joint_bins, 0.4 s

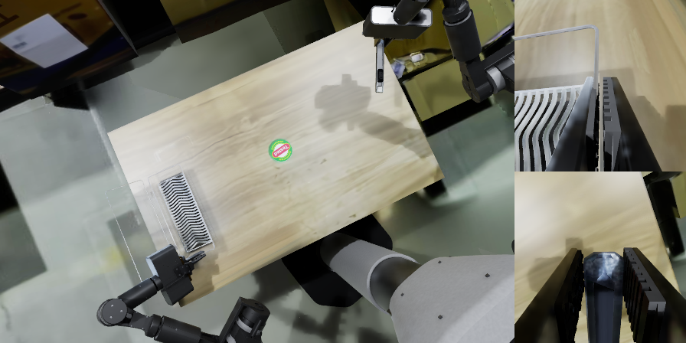R joints -48 72 84 -90 22 130 49, 567 -385 184, 1 0 -100, -67 -74 -1, 21. L joints -109 -89 66 -91 -55 129 103, 432 391 65, -13 -82 -55, -95 26 -18, 3. Camera 446 165 1169, 6 -6 -100, -64 -77 0

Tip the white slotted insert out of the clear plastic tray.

128 128 128 128 128 128 128 0 125 128 128 126 126 130 124 0
